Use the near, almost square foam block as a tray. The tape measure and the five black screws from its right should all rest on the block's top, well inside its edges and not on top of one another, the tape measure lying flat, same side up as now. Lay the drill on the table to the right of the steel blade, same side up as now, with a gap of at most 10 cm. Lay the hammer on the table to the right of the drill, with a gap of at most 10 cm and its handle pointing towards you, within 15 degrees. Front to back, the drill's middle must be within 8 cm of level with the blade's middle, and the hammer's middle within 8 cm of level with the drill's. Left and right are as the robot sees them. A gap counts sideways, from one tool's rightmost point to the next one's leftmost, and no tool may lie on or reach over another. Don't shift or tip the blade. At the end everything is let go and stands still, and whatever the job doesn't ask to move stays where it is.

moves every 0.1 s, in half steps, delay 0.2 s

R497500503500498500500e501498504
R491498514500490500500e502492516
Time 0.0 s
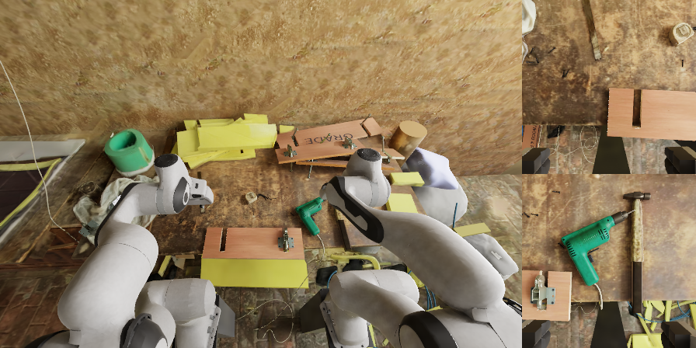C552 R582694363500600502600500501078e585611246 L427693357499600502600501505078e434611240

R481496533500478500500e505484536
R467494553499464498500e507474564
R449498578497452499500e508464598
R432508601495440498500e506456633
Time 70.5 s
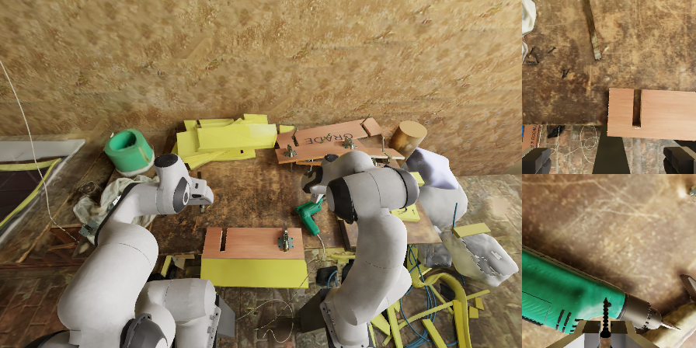C552 R584750406503600497567500574007e571618325 L427693357499600502600501505078e434611240

R585494480505524507500
R585494480505524507500
R585494480505524507500
R585494480505522507500
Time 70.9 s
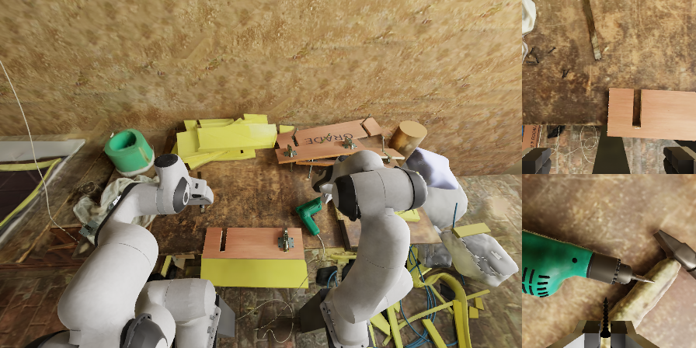C552 R598750404503600497576499565007e575617325 L427693357499600502600501505078e434611240

R585494482505522507500
R585496482505522507500
R585496482505522507500
R587498481505520507500
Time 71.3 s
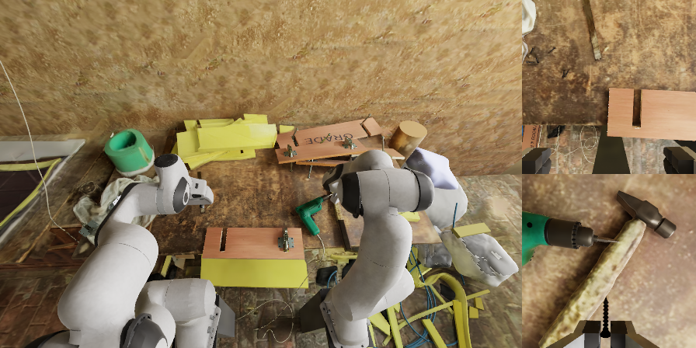C552 R612749401503600497584499554007e579617325 L427693357499600502600501505078e434611240

R588500483505520507500
R589502485505520507500
R588502490504520505500
R590504493502520506500
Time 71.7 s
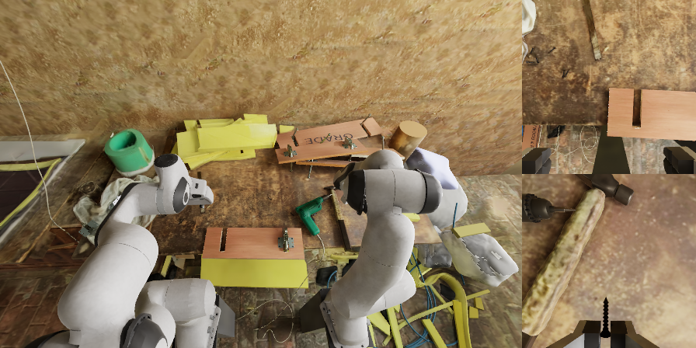C552 R626748398502600498590499544007e583617325 L427693357499600502600501505078e434611240

R591506497502522506500
R594508500501522504500
R597512501501520504500
R599516500500520504500
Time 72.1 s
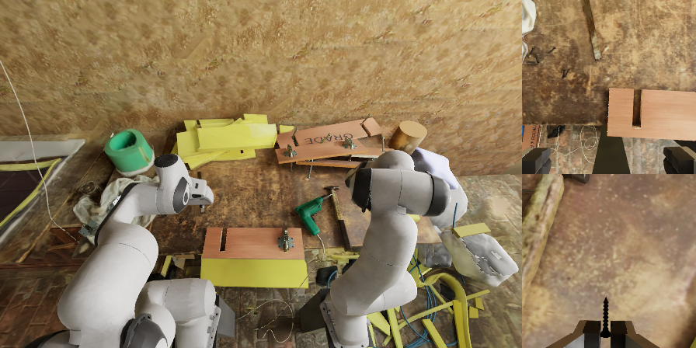C552 R639747394501600499595499533007e588617326 L427693357499600502600501505078e434611240

R599518500500520504500
R599518500500520504500
R600518502500520504500
R600518502501520504500
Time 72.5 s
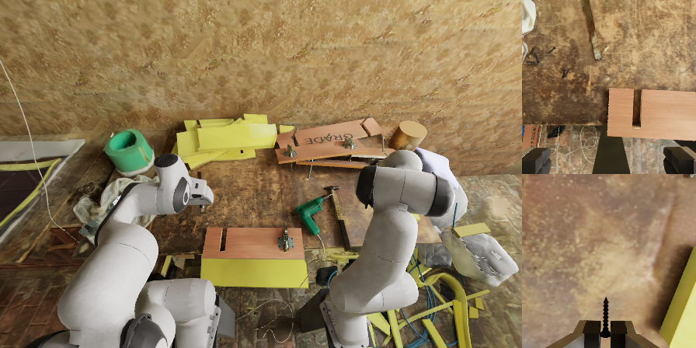C552 R653747392501600499598499521007e592619328 L427693357499600502600501505078e434611240

R600520502501520504500
R601520502501520504500
R601522502501520504500
R601522502501520504500
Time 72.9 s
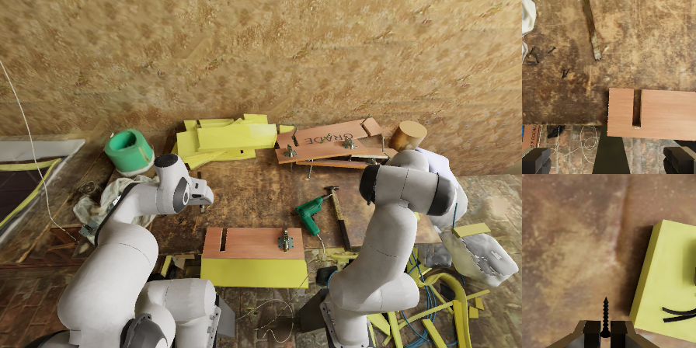C552 R667746390501600499600499509007e596622331 L427693357499600502600501505078e434611240

R601526502501520504500
R600528502501522504500
R600536502501518504500
R600540504501514504500
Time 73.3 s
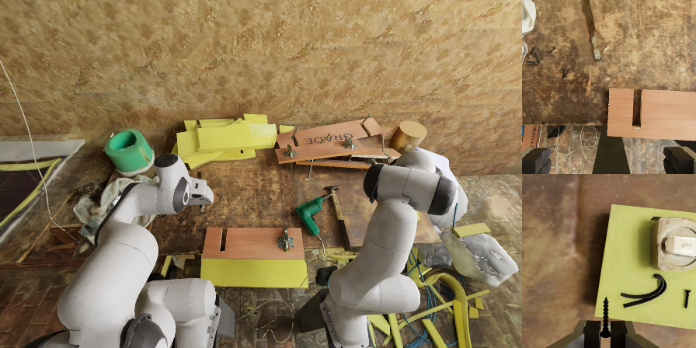C552 R682747387501600499600499499007e602627334 L427693357499600502600501505078e434611240

R572538509501510504500
R562546510502504506500
R553550514502500506500
R548552514504498505500
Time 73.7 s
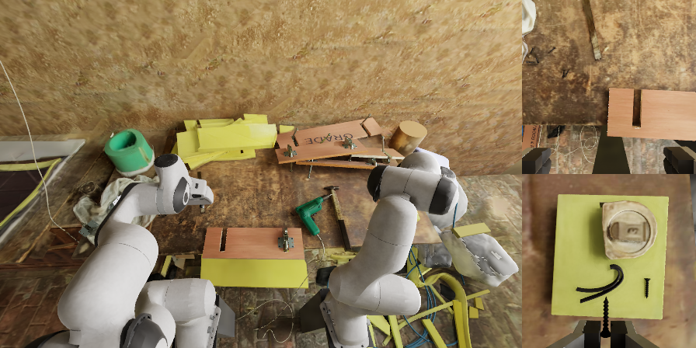C552 R694750385502600497600498491007e608632338 L427693357499600502600501505078e434611240

R538546515504498505500
R529548514507498506500
R519548516507498506500
R515546516507498506500
